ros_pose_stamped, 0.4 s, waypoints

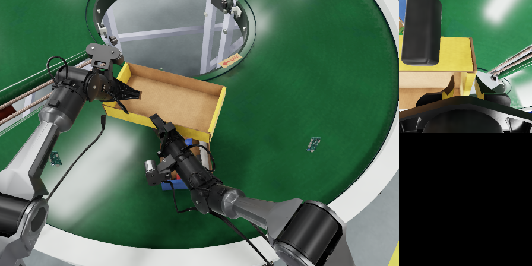R 393 61 172, 83 56 -4, -3 -3 -100, 46. L 494 170 171, 54 -13 -83, 24 97 0, 30. Camera -2 2 850, 48 -6 -88, -2 -100 5
right_pose: {position: {x: 0.3931, y: 0.0608, z: 0.1717}, orientation: {x: -0.639, y: 0.336, z: -0.329, w: 0.609}}
right_gripper: {position: 0.0465}
left_pose: {position: {x: 0.4945, y: 0.1697, z: 0.1714}, orientation: {x: 0.115, y: 0.950, z: -0.035, w: 0.289}}
left_gripper: {position: 0.0299}

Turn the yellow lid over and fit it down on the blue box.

right_pose: {position: {x: 0.3952, y: 0.0588, z: 0.1743}, orientation: {x: -0.633, y: 0.338, z: -0.332, w: 0.611}}
right_gripper: {position: 0.0006}
left_pose: {position: {x: 0.4735, y: 0.1752, z: 0.1958}, orientation: {x: 0.116, y: 0.951, z: -0.032, w: 0.284}}
left_gripper: {position: 0.0303}
